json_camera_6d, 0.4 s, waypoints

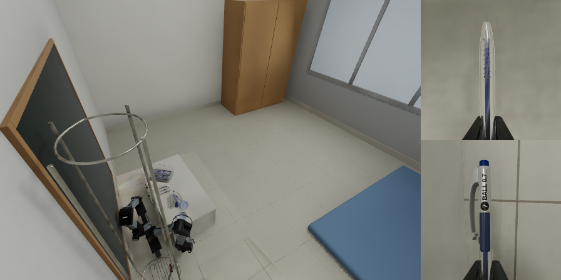R -229 961 1817, 12 39 91, 46 79 -40, 7. L -622 887 1905, 21 58 79, 39 69 -61, 7. Camera 1944, 0 -79 -61
{"right": {"position": [-0.229, 0.961, 1.817], "rotation": [0.880, -0.469, 0.080, 0.460, 0.794, -0.397], "gripper": 0.007}, "left": {"position": [-0.622, 0.887, 1.905], "rotation": [0.894, -0.441, 0.080, 0.395, 0.688, -0.610], "gripper": 0.007}}

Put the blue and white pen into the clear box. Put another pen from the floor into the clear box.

{"right": {"position": [-0.168, 0.869, 1.768], "rotation": [0.880, -0.473, -0.024, 0.442, 0.838, -0.319], "gripper": 0.000}, "left": {"position": [-0.660, 0.786, 1.834], "rotation": [0.866, -0.414, 0.282, 0.499, 0.755, -0.424], "gripper": 0.000}}
